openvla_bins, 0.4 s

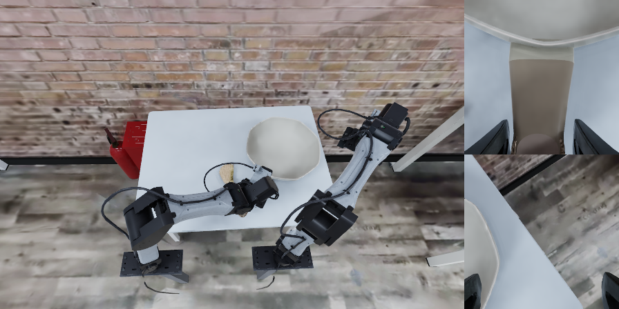R 415 -21 816, 25 9 96, 85 46 -27, 87. L 93 124 917, 29 -11 95, 89 40 -22, 45. Camera 950, 1 -51 -86

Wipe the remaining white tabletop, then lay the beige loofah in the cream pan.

128 128 128 128 128 128 229 127 126 127 130 128 128 230
